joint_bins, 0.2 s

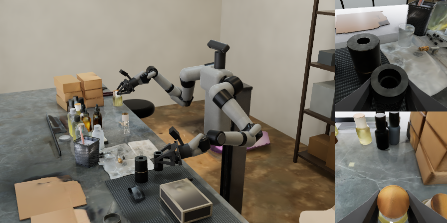R joints 12 36 50 -142 53 72 -8, 501 -389 105, 89 2 -45, 2 -100 -1, 33. L joints 14 53 42 -109 47 29 -42, 556 462 79, 91 -33 -26, -34 -94 0, 38. Torso joints 709. Base. Camera 1007 1700 758, -35 -87 -34, -93 37 0

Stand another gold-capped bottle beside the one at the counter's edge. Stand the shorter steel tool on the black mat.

138 129 130 127 128 120 128 58 133 124 127 133 123 119 129 70 128 128 128 128
